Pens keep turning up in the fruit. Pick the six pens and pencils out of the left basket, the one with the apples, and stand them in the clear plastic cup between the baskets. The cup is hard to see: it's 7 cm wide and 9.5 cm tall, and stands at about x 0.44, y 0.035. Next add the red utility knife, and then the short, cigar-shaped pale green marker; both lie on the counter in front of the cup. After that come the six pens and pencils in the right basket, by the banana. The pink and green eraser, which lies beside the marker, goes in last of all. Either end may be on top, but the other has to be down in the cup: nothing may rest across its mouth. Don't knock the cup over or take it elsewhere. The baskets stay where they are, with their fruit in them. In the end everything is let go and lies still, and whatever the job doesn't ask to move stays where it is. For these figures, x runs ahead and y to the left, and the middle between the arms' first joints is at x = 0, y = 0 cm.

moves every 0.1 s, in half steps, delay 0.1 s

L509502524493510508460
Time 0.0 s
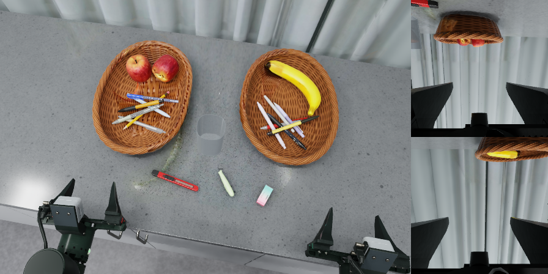C565 R570650281517506598402501517084 L443657299507511599400502507084

L517504545484522518460
L528490559485530522460
L531472562493534523471
L529480561490534524483
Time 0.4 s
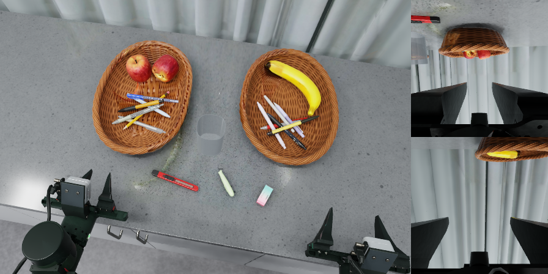C565 R570650281517506598402501517084 L445660306516526595402495518034

L527488561486534523494
L529492561484532524500
L528498559482532524500
L528502557482532524500
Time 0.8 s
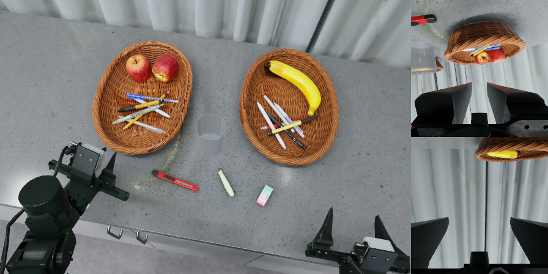C565 R570650281517506598402501517084 L450659319531541586410483540023

L529504555480534523500
L529506555480534523500
L529506555480532523500
L529508553478532524500
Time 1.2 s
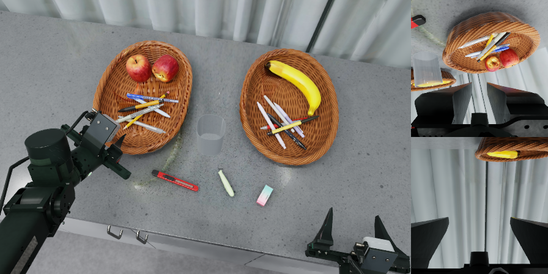C565 R570650281517506598402501517084 L453659329538554575420478556023

L527508553478532524500
L526508550478534523500
L527510548476534522500
L529510549476532522500
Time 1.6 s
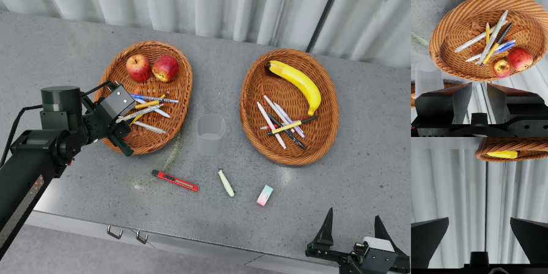C565 R570650281517506598402501517084 L457660341541569560436475573023

L529510549476532524500
L525516548476532524500
L522520545474532523500
L521532540474532523500
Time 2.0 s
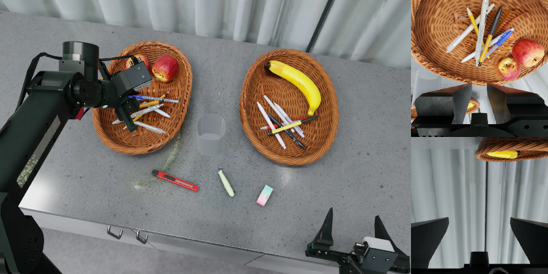C565 R570650281517506598402501517084 L461660353540581542455477586023

L520540536473532525500
L517552524473530525500
L513556512474528521500
L508548500479520514500
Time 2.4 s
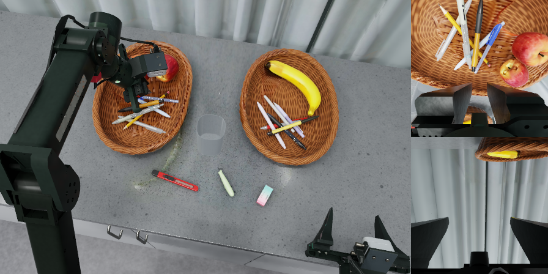C565 R570650281517506598402501517084 L464666362533591525474484595023

L504542493482514509500
L505536491487512507500
L504534493490510505500
L506532494490508505500
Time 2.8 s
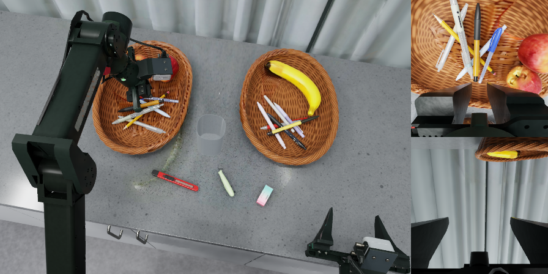C565 R570650281517506598402501517084 L464672362529595515483490598023

L506528494491508503500
L507526492491508503500
L504526493492506504500
L504526493492506504500
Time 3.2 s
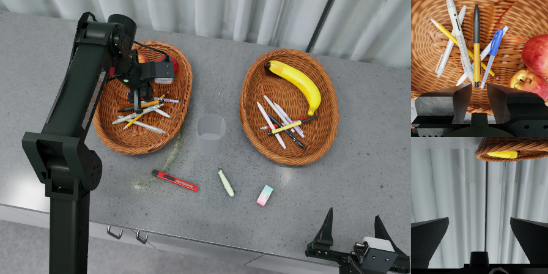C565 R570650281517506598402501517084 L464676362526596511487492599023

L506522494493506502500
L507518492494504500500
L505514491494502500500
L504512493
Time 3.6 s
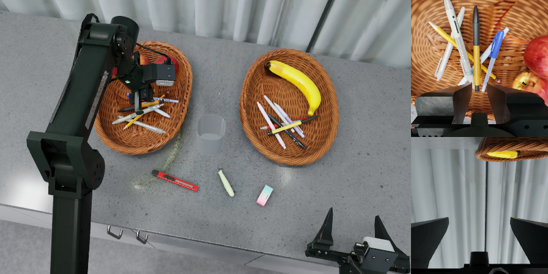C565 R570650281517506598402501517084 L464677362525596510489492599023

L504510493
L506510494
L507512492494502498500
L506510494
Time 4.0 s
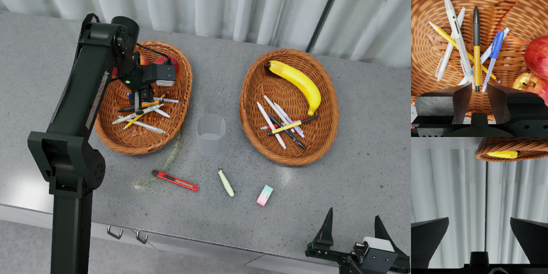C565 R570650281517506598402501517084 L464678362525596509489493599023

L505504497
L503504497
hold
hold
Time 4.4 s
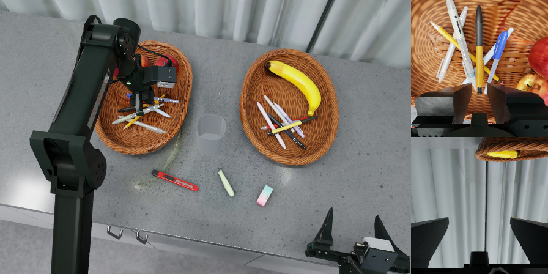C565 R570650281517506598402501517084 L465679361525596508489495599023

hold
hold
L504504501
L507508504503500499500
L507508504
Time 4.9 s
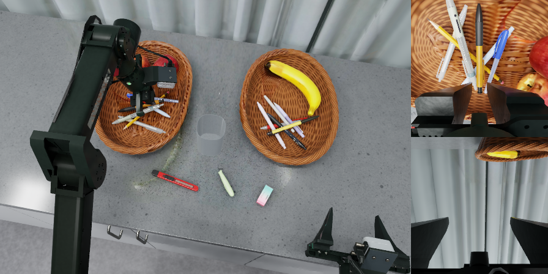C565 R570650281517506598402501517084 L465680361526596507490495599023

L505508504
L501510503
L501510503
L501510503
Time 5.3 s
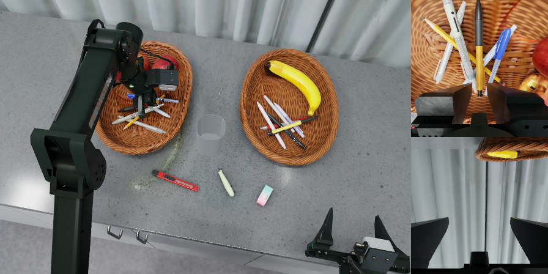C565 R570650281517506598402501517084 L466682362526596508490495599023

L501512503
L499512502
L499506502
hold
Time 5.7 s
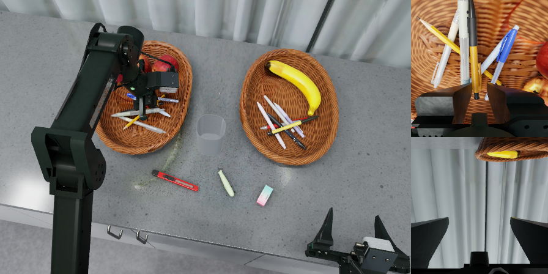C565 R570650281517506598402501517084 L466685362526596508490495599023

L499496502
L499496502
hold
hold
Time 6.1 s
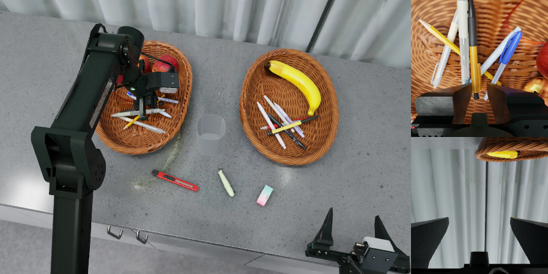C565 R570650281517506598402501517084 L466685362526596508490494599023

hold
L500498500502500501478
L500498500502500501478
L499500502502500501491
L500504500499500502491
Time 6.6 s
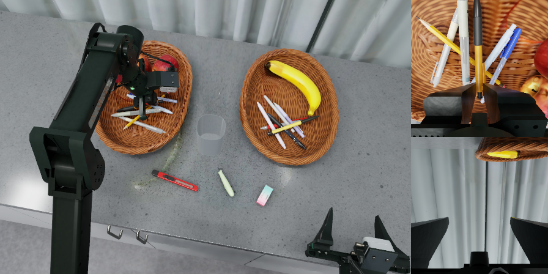C565 R570650281517506598402501517084 L466684362526596509490493599010

L498504499497500501492
hold
L499476497500500500491
L498444499503498499492
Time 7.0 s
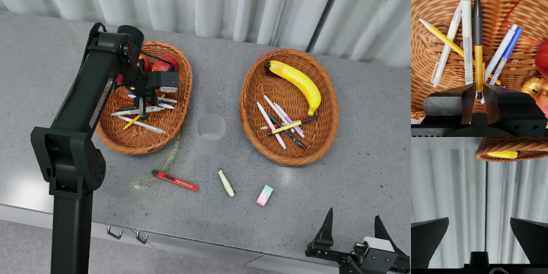C565 R570650281517506598402501517084 L466683362526596508490494599010

L500424500507492490492
L501424498507486483492
L503424499509484478492
L501422503512482476492
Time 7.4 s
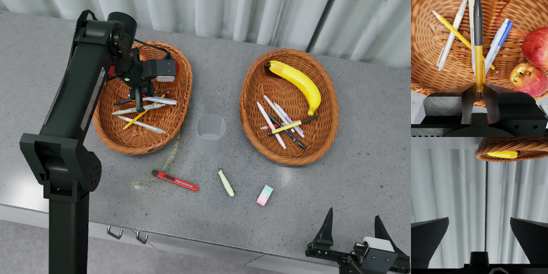C565 R570650281517506598402501517084 L466671362531594514484490598010

L501450503507488483492
L503478503503494490492
hold
hold
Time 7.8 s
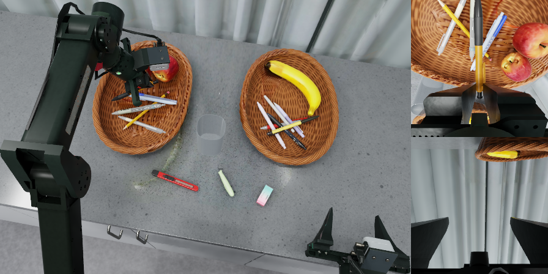C565 R570650281517506598402501517084 L466663362537591521477487596010

hold
hold
hold
hold
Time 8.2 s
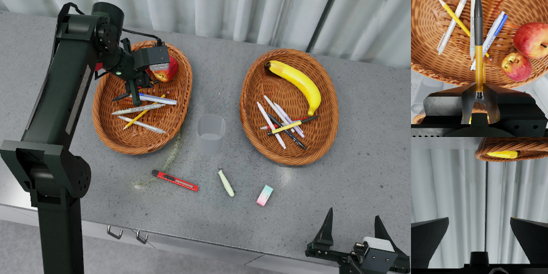C565 R570650281517506598402501517084 L467663362538590521477488596010

hold
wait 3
L514486488506492489492
L529472475514482477492
L541454475520476469492
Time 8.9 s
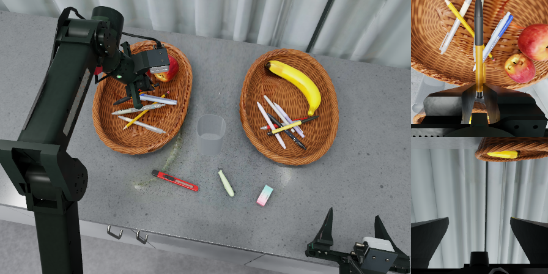C565 R570650281517506598402501517084 L467663360540589521473489596010

L547444483525474466492
L546450481523474467492
L542452480520472469492
L542448480523472467492
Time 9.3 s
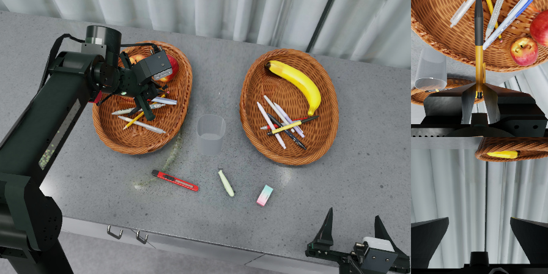C565 R570650281517506598402501517084 L476655353552575541453485587010

L540448479523474467492
L540448479523474467492
L538446480523472467492
L535446482523470467492
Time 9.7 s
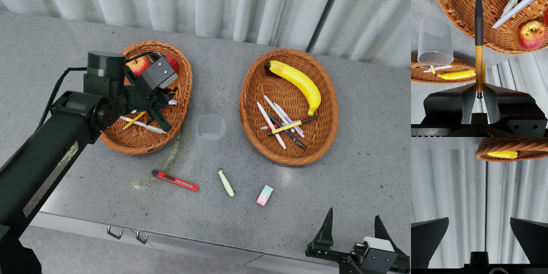C565 R570650281517506598402501517084 L484649347558559557438487577010

L533444481523470467492
L533444481521468467492
L531442480521468467492
L533444483523468467492
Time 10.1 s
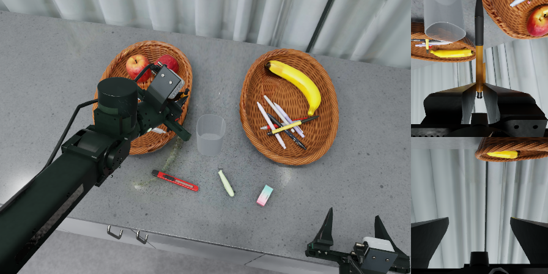C565 R570650281517506598402501517084 L491643342557543570425492566010

L533444483523468465492
L536446492522468465492
L537448501522466465492
L541478521517474474492
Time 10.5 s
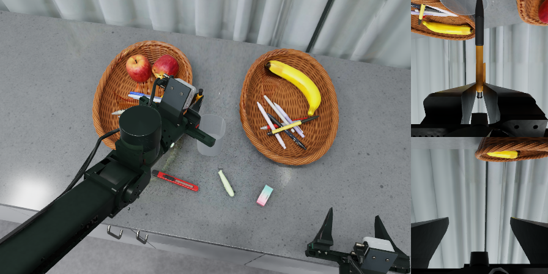C565 R570650281517506598402501517084 L499636339551524582415500553010

L542508534511482485491
L524508531507490492491
L509510518508494494491
L499524510510494495491
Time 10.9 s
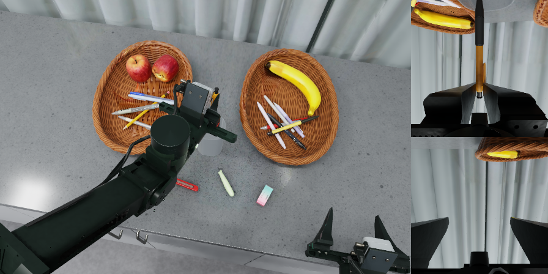C565 R570650281517506598402501517084 L507640342547518587412505546010

L498550508507494498491
L496558507504494499491
L496522505505494497491
L494516505508496496491
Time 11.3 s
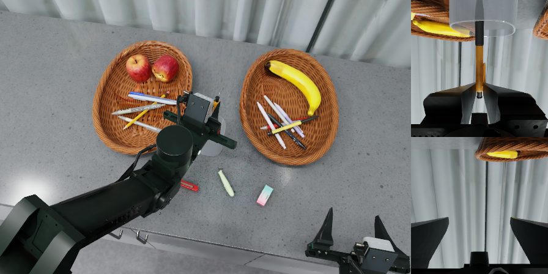C565 R570650281517506598402501517084 L507652343546518587411505546010

L494520505508496496491
L495532503504496499491
L495512503504496499491
L494504505505496497491
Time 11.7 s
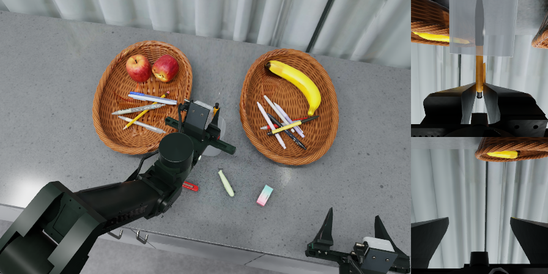C565 R570650281517506598402501517084 L507658343546517587411505546010

L494506505505496497491
L494512505504496499491
L494508505504496499491
L495504503505496497491
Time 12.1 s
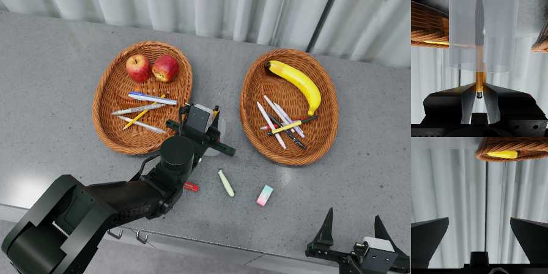C565 R570650281517506598402501517084 L508661344546516587411505546010

L495504503505496497491
L495504503
L495502503
L495496503
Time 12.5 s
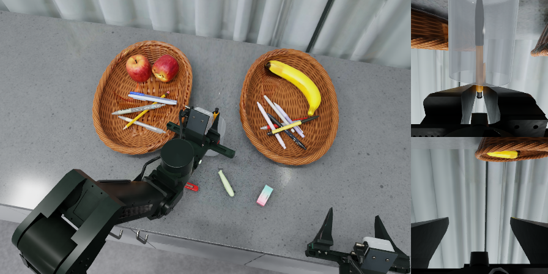C565 R570650281517506598402501517084 L508664344546515587411505546010

L493492502
L493494502
L493494502
L493494502
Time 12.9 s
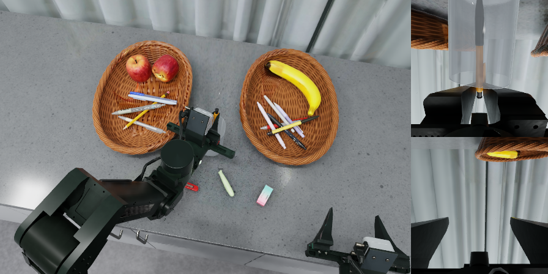C565 R570650281517506598402501517084 L508664344546515588411506546010

L493494502
L495494503
L497494503
L497496501
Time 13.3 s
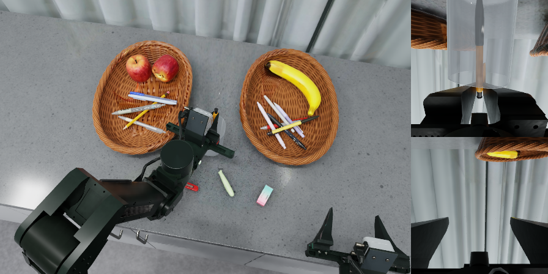C565 R570650281517506598402501517084 L507664344545515588411505545010

L497496501
L500496500
hold
hold
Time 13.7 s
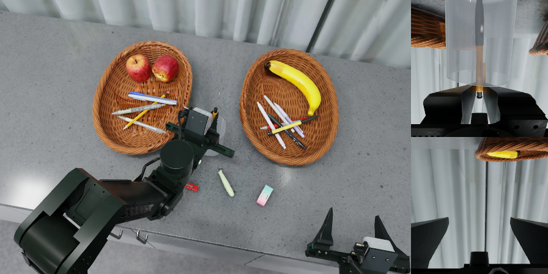C565 R570650281517506598402501517084 L507664344545514588411505544010

hold
hold
L500500500500500500518
L500500500499500502518
L500500500499500502514
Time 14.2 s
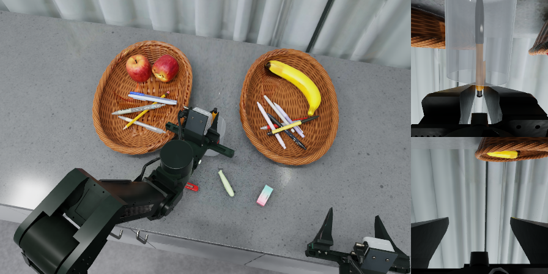C565 R570650281517506598402501517084 L507663344545514588411505544019

hold
hold
hold
hold
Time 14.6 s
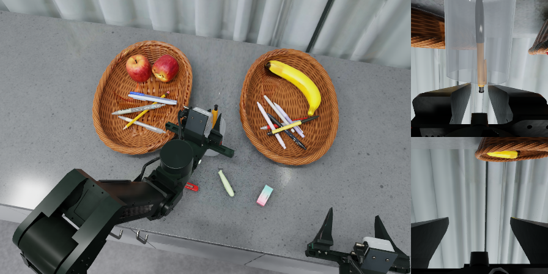C565 R570650281517506598402501517084 L507663344544514588410505544026

L485482474497504503500
L469462446494506506500
L457464457491514516500
L456486480483522526500
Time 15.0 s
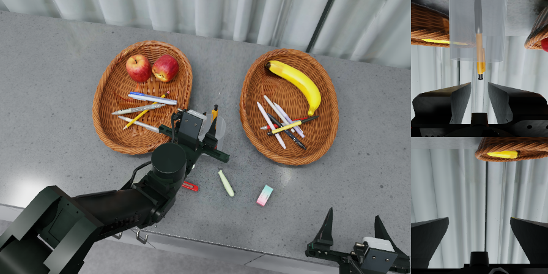C565 R570650281517506598402501517084 L503658339546517587411503546026

L455512505477526533500
L462516515477528533500
L464516522480528531500
L464516522480528531500
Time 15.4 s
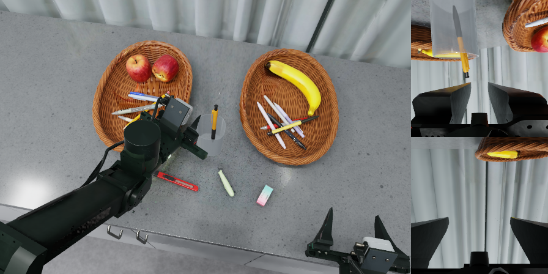C565 R570650281517506598402501517084 L494658340552536578418494557026

L466514523480530531500
L464514520480530531500
L462516520478530531500
L462516520478528531500
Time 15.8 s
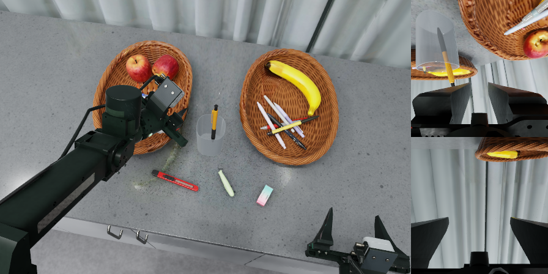C565 R570650281517506598402501517084 L486659346554555564430487571026

L462516520478528531500
L463514518478530529500
L461516517478530529500
L461516517478528529500
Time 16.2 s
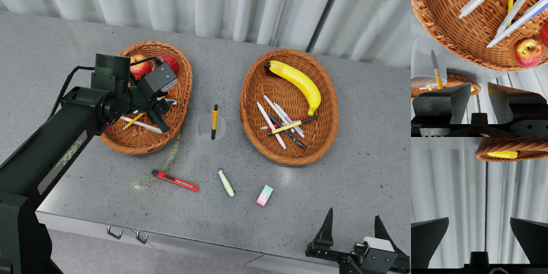C565 R570650281517506598402501517084 L478661352551572547445485582026

L462522515478528529500
L460526515478528529500
L461536511476526530500
L463542509476526530500
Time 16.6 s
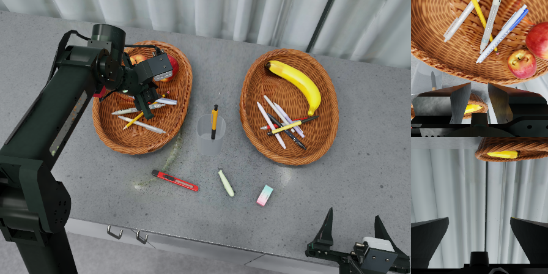C565 R570650281517506598402501517084 L470664358542585530462486592026

L474548502476526530500
L480548496477522526500
L488538490482516517500
L497530489486512510500
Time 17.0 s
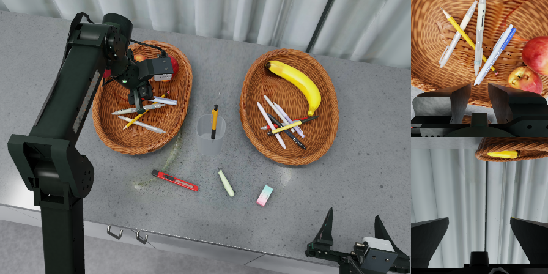C565 R570650281517506598402501517084 L465672360529595514478492597026

L500526494491510508500
L502526494492508506500
L502524492492506504500
L502520494492504504500
